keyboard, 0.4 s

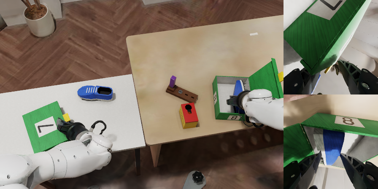R 420 989 529, 11 81 57, -99 15 -2, 50. L -319 990 427, -66 42 62, -60 -80 -10, 44. Camera 1051, 0 88 48, 100 0 0

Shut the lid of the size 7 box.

R> f7 x41
